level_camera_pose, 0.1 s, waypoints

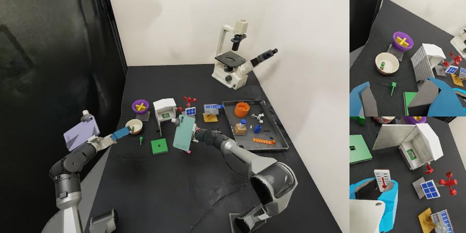R 39 770 549, -38 72 58, 30 -50 81, 32. L -262 589 444, 16 47 87, 88 -46 8, 126. Camera 858, -1 75 66, 100 1 0
R510693387462572558530450581032 L435647361516547587588454508126

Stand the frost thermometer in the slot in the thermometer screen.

R499690398460557572567464565021 L435647361517547587588454508126
